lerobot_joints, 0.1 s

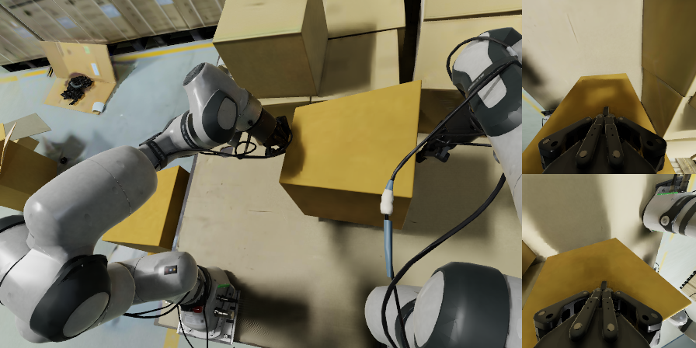R joints 1 -18 -19 -141 25 102 83, 360 -311 294, -18 56 -81, -91 23 36, 0. L joints 15 -17 -42 -137 -43 125 -81, 396 12 291, -5 -40 -91, 98 -18 2, 0. Camera -1 -205 1038, 37 35 -86, 13 -94 -32
{"right_j1.pos": 1.0, "right_j2.pos": -17.6, "right_j3.pos": -19.0, "right_j4.pos": -140.9, "right_j5.pos": 24.6, "right_j6.pos": 101.9, "right_j7.pos": 83.2, "right_grip.pos": 0, "left_j1.pos": 15.2, "left_j2.pos": -16.6, "left_j3.pos": -42.0, "left_j4.pos": -137.1, "left_j5.pos": -43.1, "left_j6.pos": 124.8, "left_j7.pos": -80.9, "left_grip.pos": 0}

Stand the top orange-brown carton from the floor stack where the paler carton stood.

{"right_j1.pos": 1.9, "right_j2.pos": -17.3, "right_j3.pos": -20.2, "right_j4.pos": -138.1, "right_j5.pos": 26.6, "right_j6.pos": 97.5, "right_j7.pos": 79.9, "right_grip.pos": 0, "left_j1.pos": 14.5, "left_j2.pos": -12.2, "left_j3.pos": -44.4, "left_j4.pos": -131.8, "left_j5.pos": -43.2, "left_j6.pos": 125.1, "left_j7.pos": -85.5, "left_grip.pos": 0}
